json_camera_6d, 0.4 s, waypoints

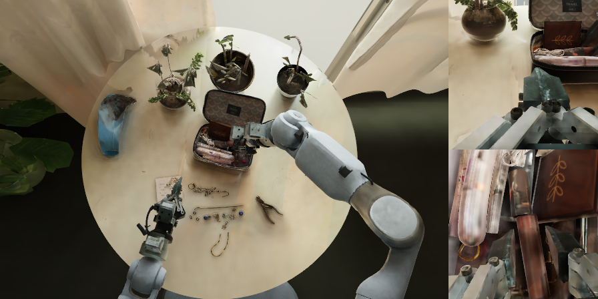R 32 -20 1357, -47 10 88, 3 -99 13, 31. L -130 88 1263, 26 -85 45, 96 27 -5, 0. Camera 1353, 0 -20 -98
{"right": {"position": [0.032, -0.020, 1.357], "rotation": [-0.882, -0.089, -0.462, 0.030, -0.991, 0.133], "gripper": 0.031}, "left": {"position": [-0.130, 0.088, 1.263], "rotation": [0.080, -0.451, -0.889, 0.963, 0.266, -0.048], "gripper": 0.000}}

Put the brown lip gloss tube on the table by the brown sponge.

{"right": {"position": [0.032, -0.019, 1.361], "rotation": [-0.883, -0.089, -0.461, 0.030, -0.990, 0.135], "gripper": 0.030}, "left": {"position": [-0.130, 0.088, 1.264], "rotation": [0.079, -0.451, -0.889, 0.964, 0.263, -0.047], "gripper": 0.000}}
